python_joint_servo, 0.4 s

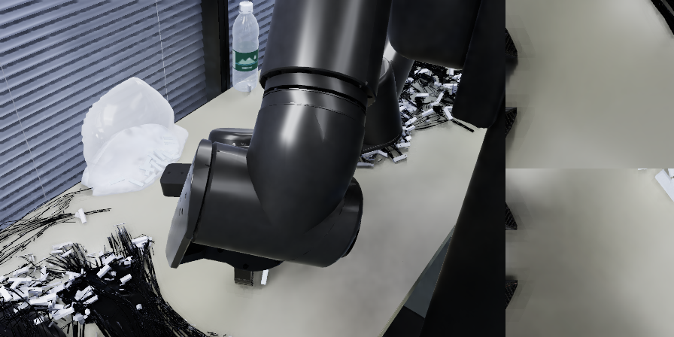R joints -27 -7 107 -93 -124 -58 -72, 119 70 13, 0 0 -100, -70 -71 0, 43. L joints 21 44 -32 -114 102 15 67, 136 211 18, 0 1 -100, 50 -87 -1, 42. Camera -246 665 707, 49 -60 -63, -77 -63 0
right.servo_j([-0.471, -0.127, 1.862, -1.630, -2.165, -1.009, -1.261])
right.gripper.move(0.043)
left.servo_j([0.375, 0.775, -0.561, -1.995, 1.774, 0.263, 1.170])
left.gripper.move(0.042)

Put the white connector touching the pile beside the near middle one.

right.servo_j([-0.515, -0.170, 1.845, -1.746, -2.126, -1.092, -1.355])
left.servo_j([0.395, 0.797, -0.544, -2.048, 1.793, 0.256, 1.200])
left.gripper.move(0.043)
